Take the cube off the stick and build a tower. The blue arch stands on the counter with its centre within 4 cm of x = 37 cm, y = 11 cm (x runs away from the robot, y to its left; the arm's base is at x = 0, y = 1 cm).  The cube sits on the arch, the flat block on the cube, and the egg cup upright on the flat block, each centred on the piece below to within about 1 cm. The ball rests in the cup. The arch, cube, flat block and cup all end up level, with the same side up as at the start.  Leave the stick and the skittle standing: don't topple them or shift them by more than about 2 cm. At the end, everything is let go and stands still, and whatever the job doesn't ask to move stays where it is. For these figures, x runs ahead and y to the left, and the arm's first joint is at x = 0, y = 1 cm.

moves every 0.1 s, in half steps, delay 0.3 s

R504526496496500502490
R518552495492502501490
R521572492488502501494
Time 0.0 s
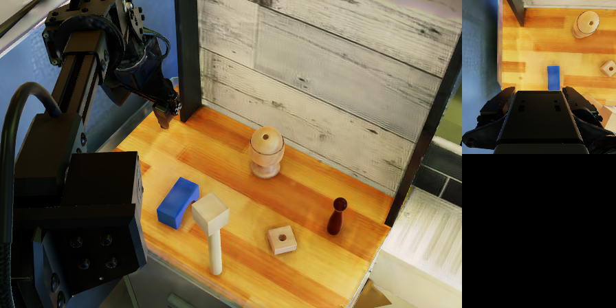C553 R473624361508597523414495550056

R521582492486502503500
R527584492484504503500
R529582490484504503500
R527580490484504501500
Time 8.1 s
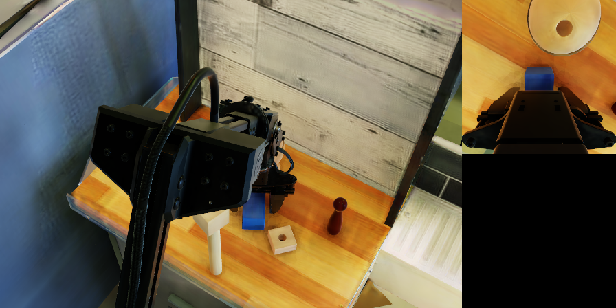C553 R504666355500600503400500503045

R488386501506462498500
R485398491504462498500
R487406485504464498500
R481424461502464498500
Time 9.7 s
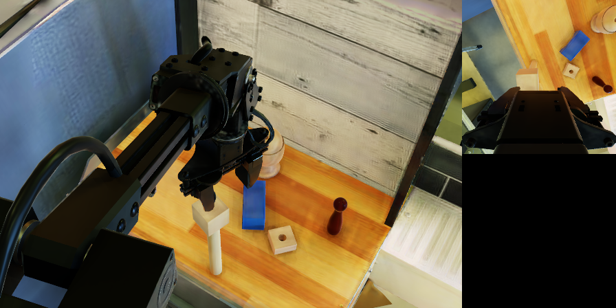C553 R494629335498600502419499442045

R490508499504496498500
R488510497504494498500
R490506497502494500500
R492502497
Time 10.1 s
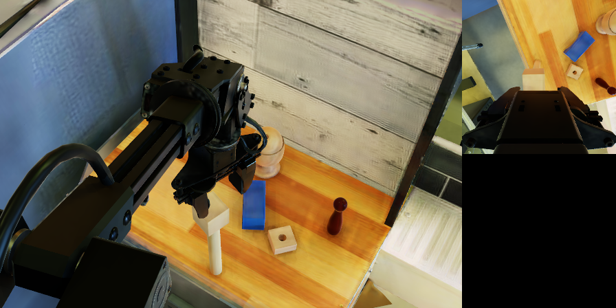C553 R493630334498600503420500440045

R494498500
R494498500
R494498500
R494498500
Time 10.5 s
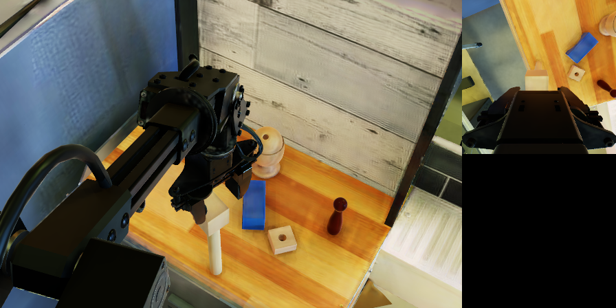C553 R492631333498600503421500438045

R496498500
hold
hold
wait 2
R498516500
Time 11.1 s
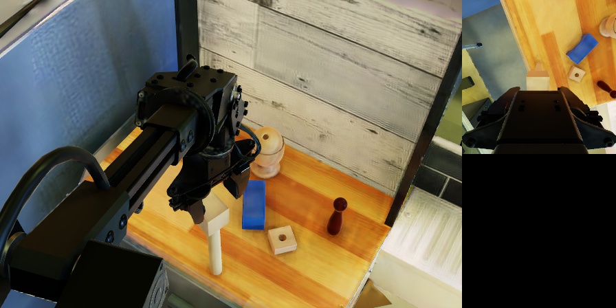C553 R491631333498600503422500438045

R496528500498498502500
R496526498
R498524498
R500526496
R500524498
R500522498
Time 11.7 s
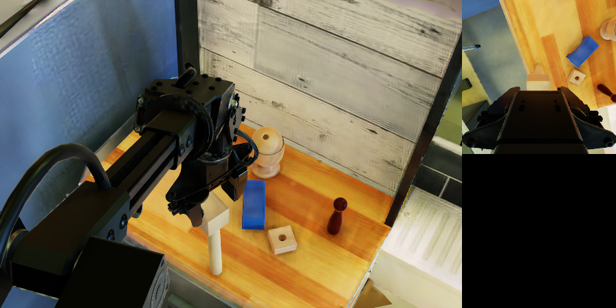C553 R491633333498600505422501437045

R500518498
R500518498
R500520498
R500516496
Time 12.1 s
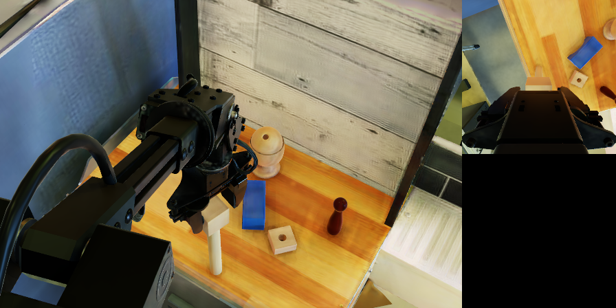C553 R491636333498600505422501437045

R500510496
R498506498
R500506498
R500504500498500502460
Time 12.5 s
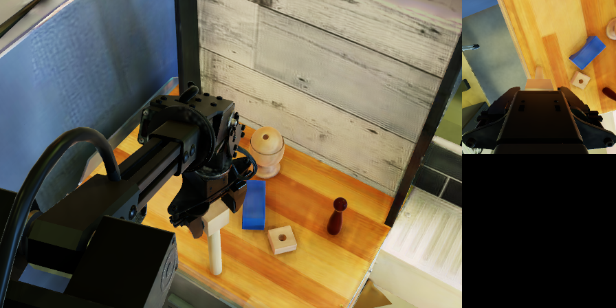C553 R491638333497600505422501437045

R500502500498500502460
R502502500498500500468
R502502500498500500472
R500502500498500500472
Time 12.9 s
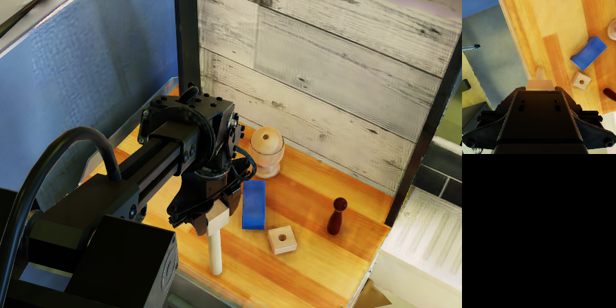C553 R490639333497600505422501437030

R500502498498500500472
R506478504500502500490
R513456509504504500490
R532464528502508498490
R548480551502512498490
R545492543500512498490
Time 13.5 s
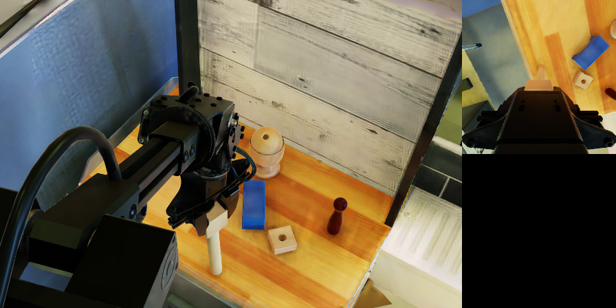C553 R490638333496600503423499437028

R541522533496518498490
R541536539498522496490
R545546545500524494490
R536536529500516494490
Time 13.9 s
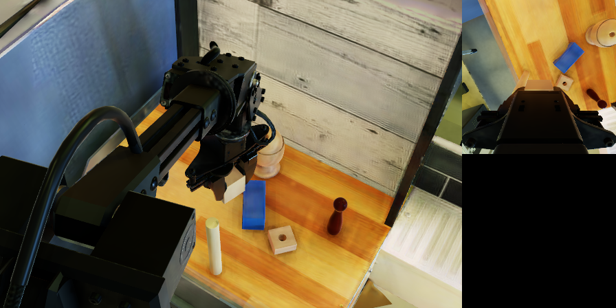C553 R496634341497600505420500440028

R522542524500516500490
R516554527502520502490
R514558527500520502490
R513548517498516502490
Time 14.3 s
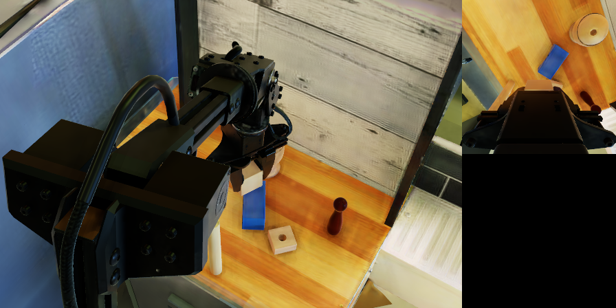C553 R501641349499600504413501451028

R511538513502512502490
R509532509502510500490
R509528507502510500490
R509522507502508500490
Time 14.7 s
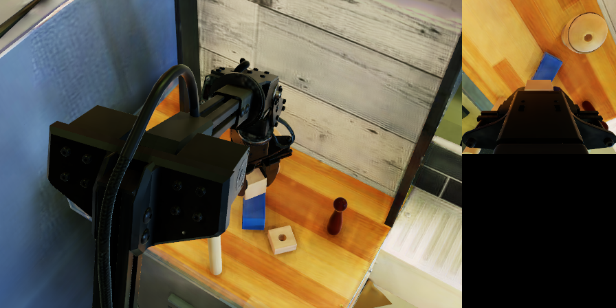C553 R502651353499600504409501459028

R506516506502506502490
R506508506
R508510503
R508512503
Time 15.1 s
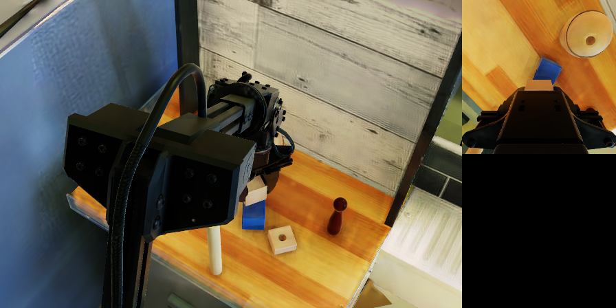C553 R503656354499600505407500463028

R508512503
R508510501
R508504501
R508500501
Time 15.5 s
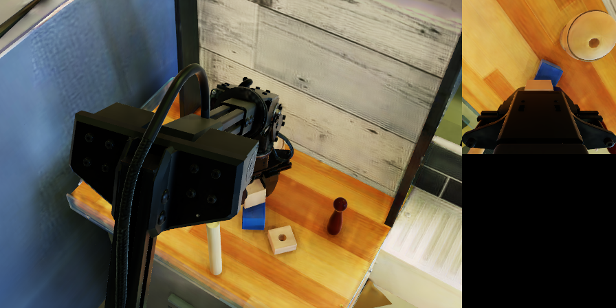C553 R503659355498600505407500464028

R508498501
R508498501
R506500500
R506500500
R506498502
R504498502
hold
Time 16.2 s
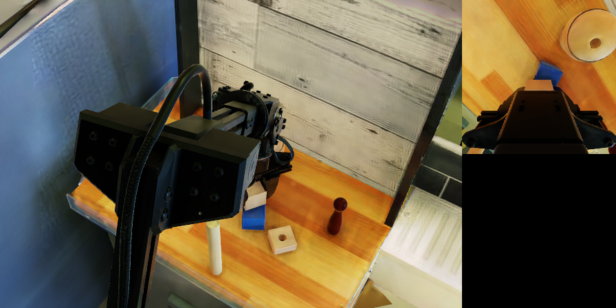C553 R503660355498600506407500464028

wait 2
R500500500498500500517
R500500500498502500517
R500500500500500500515
hold
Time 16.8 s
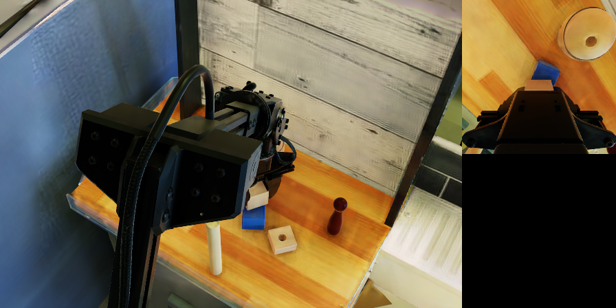C553 R504660355498600506406500465029

hold
hold
hold
R500474500
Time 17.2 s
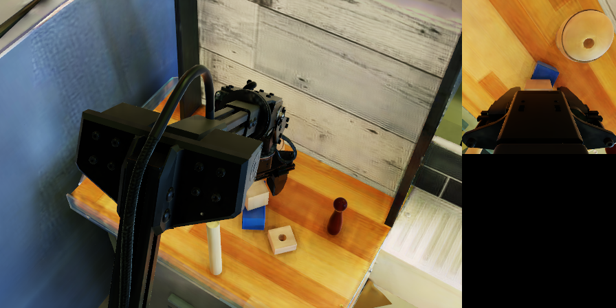C553 R504660355498600506406501465044

R502448500500498498500
R503428482
R504410472502502498500
R511442465506504500500
R522482466512504501500
R525526464514508503500
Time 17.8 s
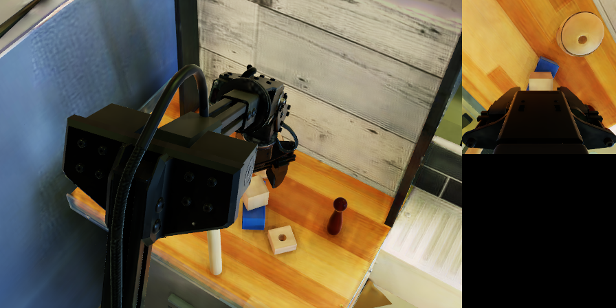C553 R503651354498600505406500465044

R524544468514512505500
R520546470512512505500
R516538479508508503500
R517532483504506504500
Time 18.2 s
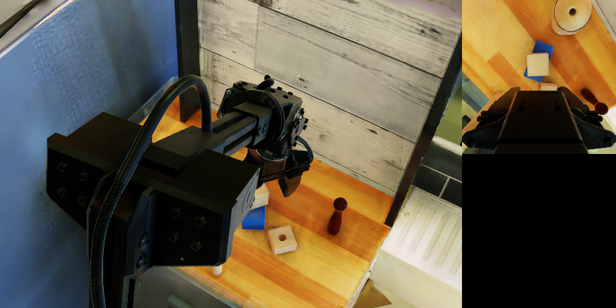C553 R507650347497599512405501468044

R515530487504504502500
R513528489
R511524491502504502500
R508520493
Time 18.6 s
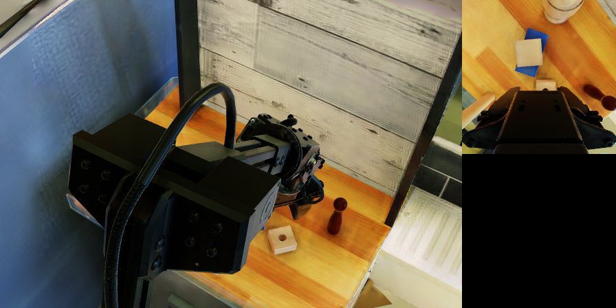C553 R510656344495598519404501473044

R506512494
R504512498
R502514498
R502518496
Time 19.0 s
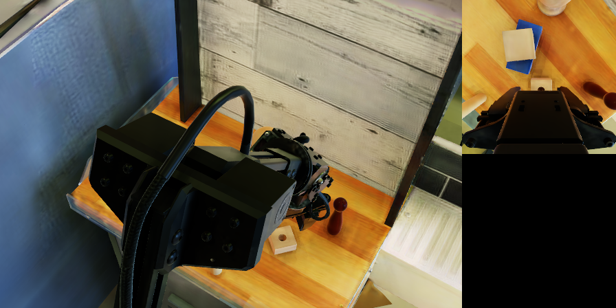C553 R512660343495598521403500475044

R502516498
R500512498
R500506498
hold
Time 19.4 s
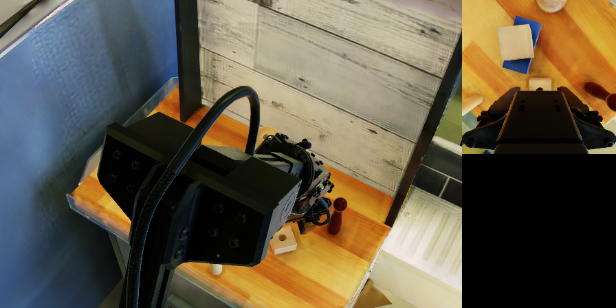C553 R512662343495598521403500475044

hold
R500510498
R500518498
R500516496
R500514496
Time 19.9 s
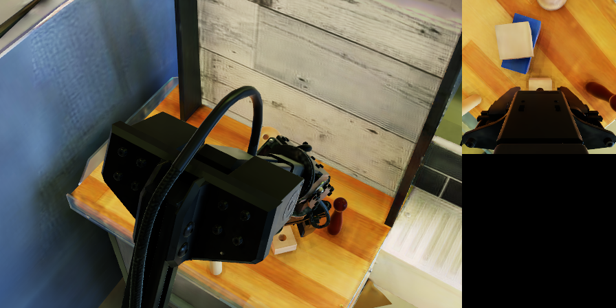C553 R512663343495598521403500475044

R500514498
R500516500
R500514498
R500510500
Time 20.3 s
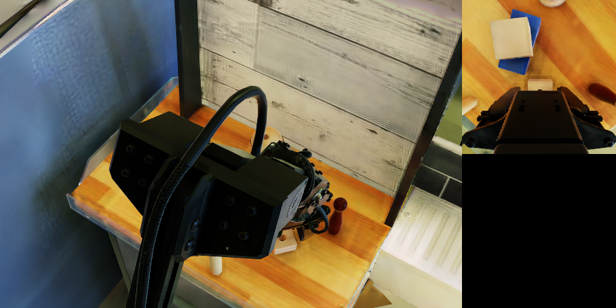C553 R513666343495598521403500475044

R500510500
R500506500
hold
hold
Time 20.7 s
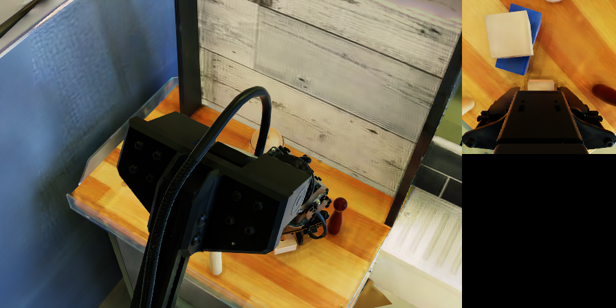C553 R512668343495598520403500475044

hold
R500500500500500498460
R500498500500500498460
R500498500500500500469
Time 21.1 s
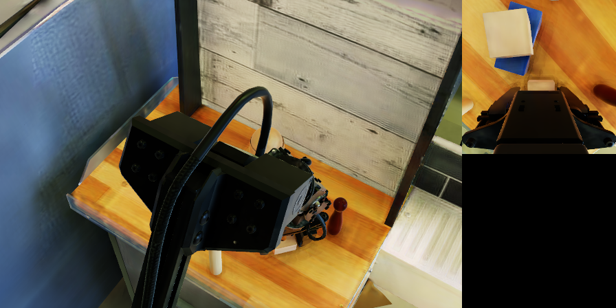C553 R512669343495598520403500475044

R500500500500500500471
R500498500500500500471
R500498498500500500471
R500478496
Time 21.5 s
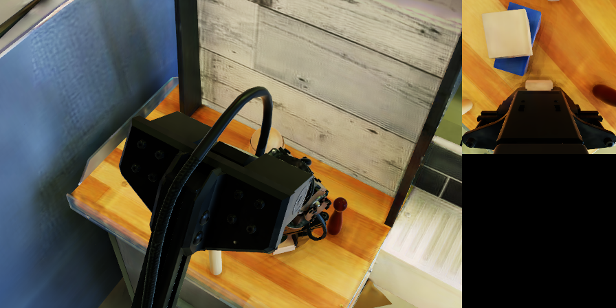C553 R512669343495598521403500475029

R499458492
R494444478
R494436466
R488420497
R482406533504502496490
R474432560504498496490
